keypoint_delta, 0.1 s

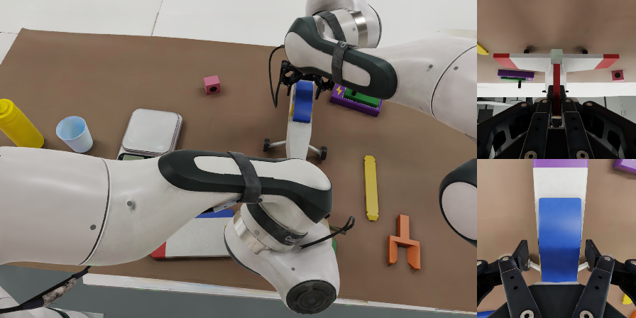R 185 726 614, -2 100 -1, 99 1 -15, 72. L 147 702 342, 11 59 80, -99 0 14, 9. Camera 856, 2 87 49, 100 -2 0

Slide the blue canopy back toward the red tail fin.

R503500496542501495463499508 L499500499509500498491500501
